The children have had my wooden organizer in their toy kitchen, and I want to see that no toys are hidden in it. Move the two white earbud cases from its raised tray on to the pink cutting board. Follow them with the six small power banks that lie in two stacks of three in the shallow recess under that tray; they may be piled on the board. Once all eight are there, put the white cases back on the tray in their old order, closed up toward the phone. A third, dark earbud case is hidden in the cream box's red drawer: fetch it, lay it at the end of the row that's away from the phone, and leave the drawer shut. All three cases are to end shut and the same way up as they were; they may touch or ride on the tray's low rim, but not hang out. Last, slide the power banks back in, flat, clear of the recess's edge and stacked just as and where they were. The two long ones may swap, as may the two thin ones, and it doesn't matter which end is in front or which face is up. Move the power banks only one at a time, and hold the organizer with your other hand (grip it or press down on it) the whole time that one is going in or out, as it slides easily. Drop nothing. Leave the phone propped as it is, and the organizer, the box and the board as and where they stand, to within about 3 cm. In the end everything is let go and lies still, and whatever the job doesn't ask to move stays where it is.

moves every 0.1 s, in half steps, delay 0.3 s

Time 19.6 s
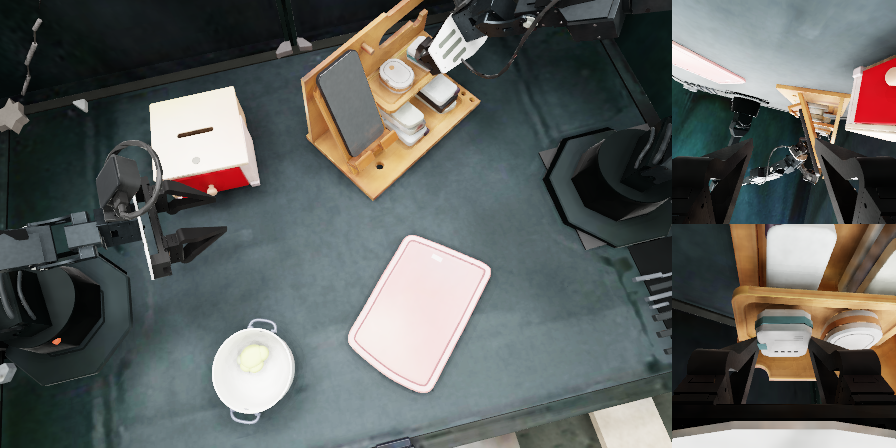C572 R532646371453579539435499424042 L455639298586539534456523587055

R536494431500496498490
R534498432500494498490
R520502429501494496490
R509506426501494496490
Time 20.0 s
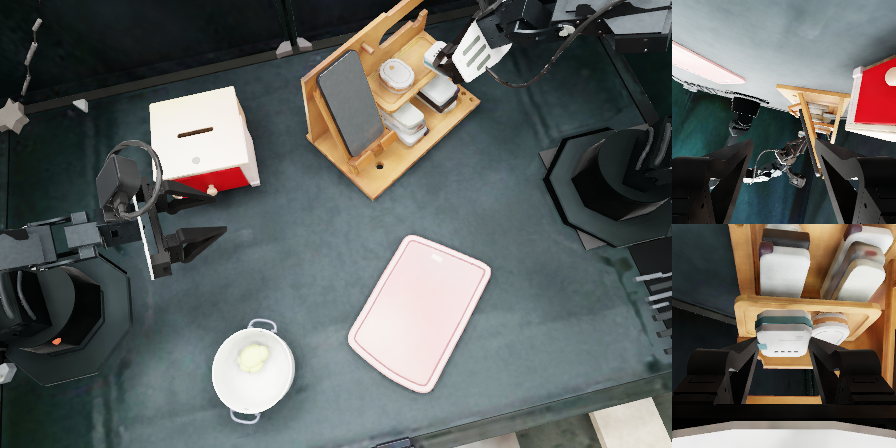C572 R538641362452579538436498423042 L455639298586539534456523587055

R502506426503492497490
R500500500500500500490
R500500500
R500496515
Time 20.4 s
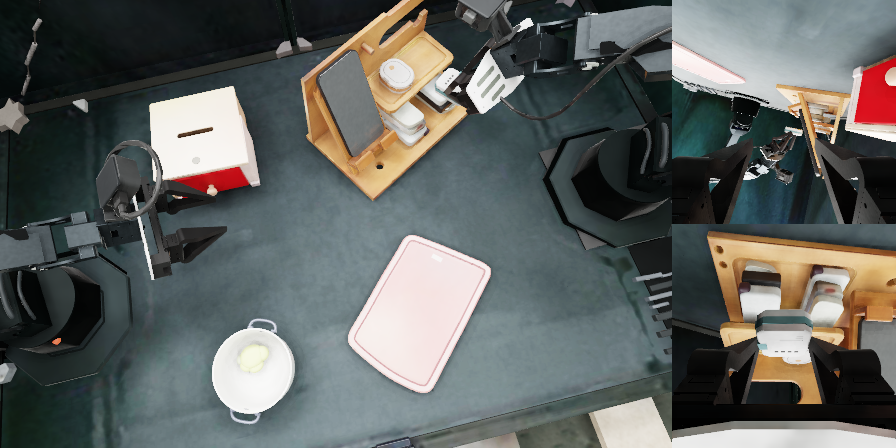C572 R541643351453580537436498423042 L455639298586539534456523587055

R500498508
R500496508
R499496506
R499496504
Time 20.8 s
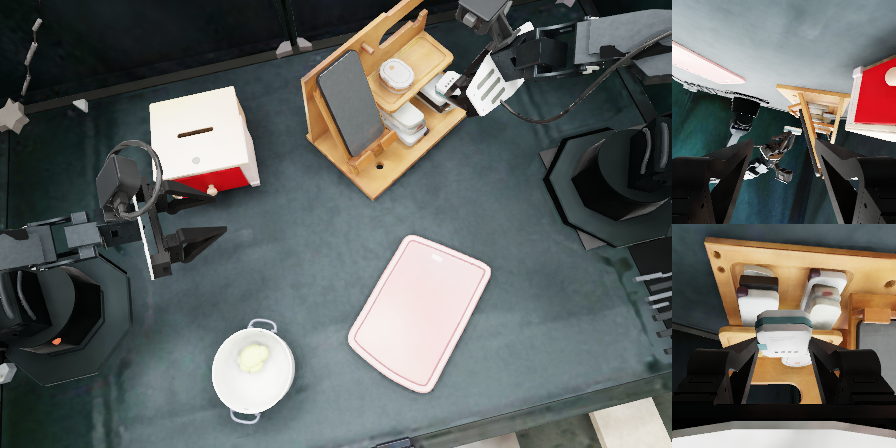C572 R541643350453580536436497423042 L455639298586539534456523587055

R497496503
R477496484
R457498464
R452502436
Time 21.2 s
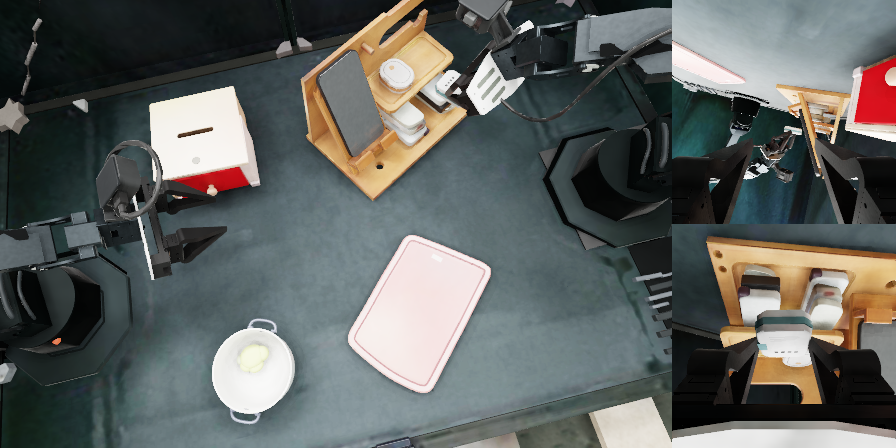C572 R542643351453580536436497423042 L455639298586539534456523587055

R458502423502492499490
R467500426502492499490
R488500425502494499490
R509500424502494499490
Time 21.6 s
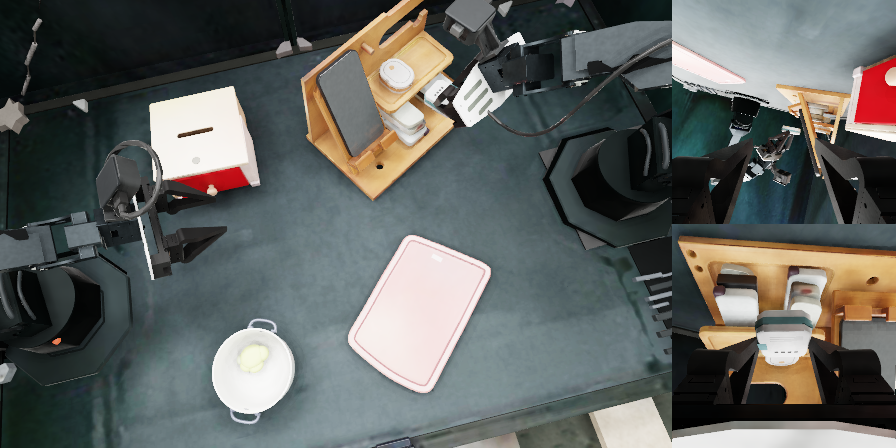C572 R536643344453580537435496424042 L455639298586539534456523587055

R519500424503494497490
R518500422504494499490
R516504421504494499490
R512506422504494501490
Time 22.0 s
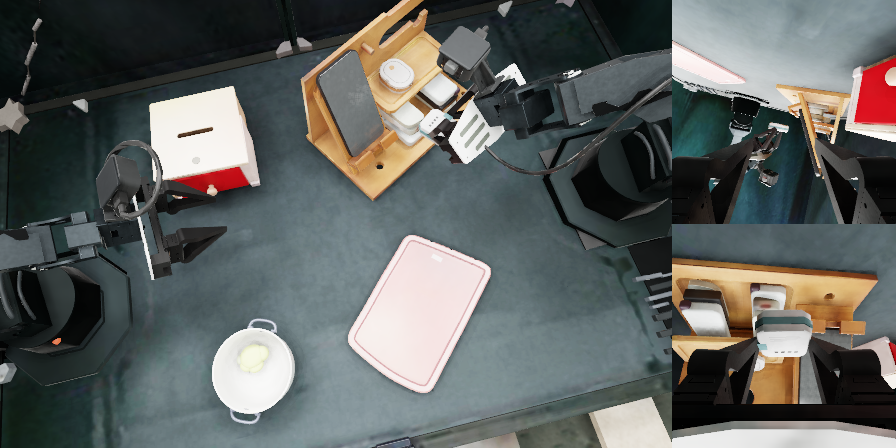C572 R534643331452580535437497422042 L455639298586539534456523587055

R506508421504494499490
R500508419504494499490
R495504422502494499490
R487504422504494499490
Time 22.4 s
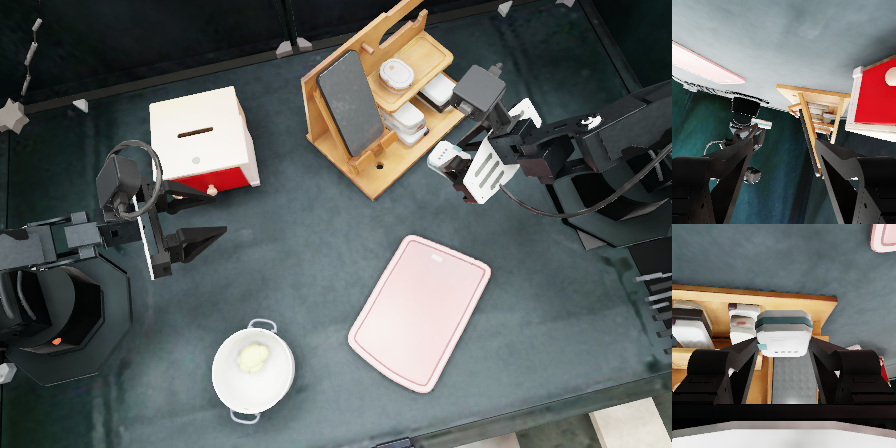C572 R537643317450580534439496421042 L455639298586539534456523587055

R479506422504494501490
R474506425504494501490
R469506428
R463508429502496500490
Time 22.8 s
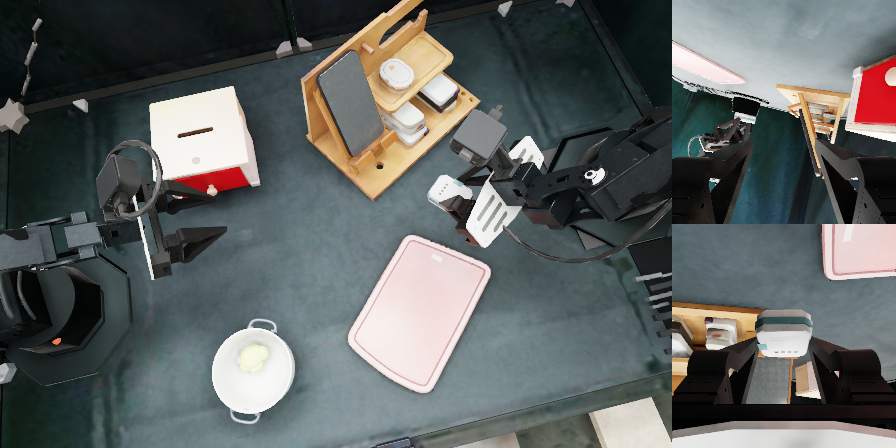C572 R535644303450580533442497419042 L455639298586539534456523587055

R462508430
R460508430502496500490
R459506428504494501490
R462508430
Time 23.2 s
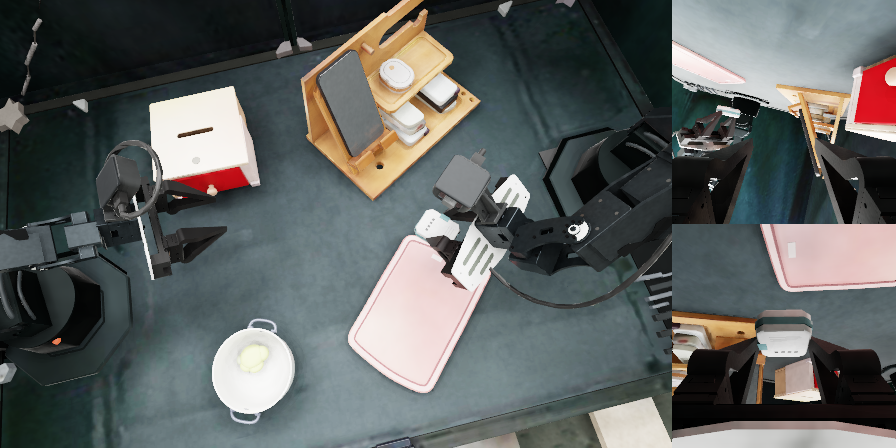C572 R530646291449580532444498417042 L455639298586539534456523587055

R463506429
R461506428501496502490
R462506430
R462512430501496502490
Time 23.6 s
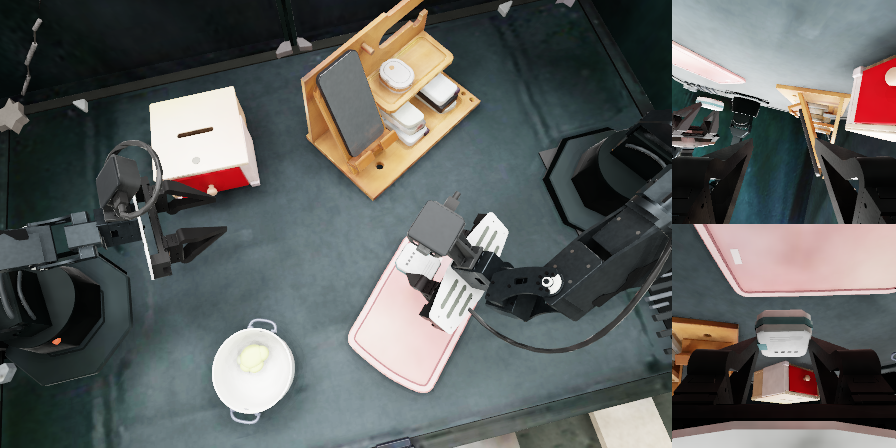C572 R522647279449580532446499416042 L455639298586539534456523587055

R463518433
R468518438501496502490
R475522450
R480524464
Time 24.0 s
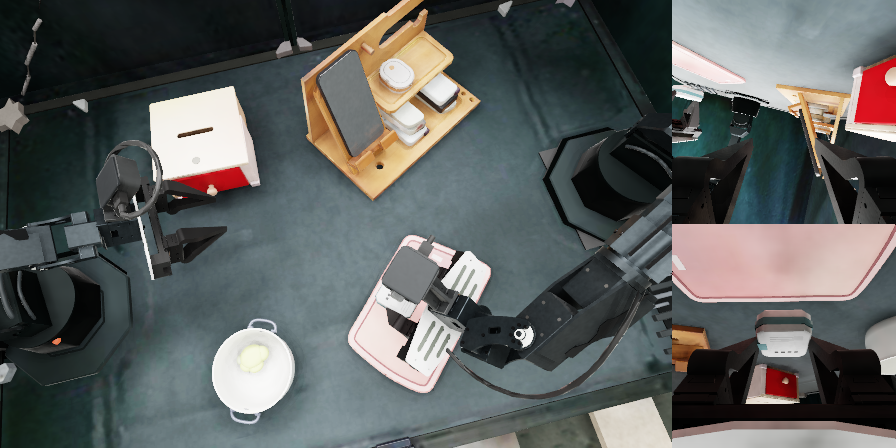C572 R515650267448579531447499415042 L455639298586539534456523587055

R485520471
R487514478
R492506482
R494504484
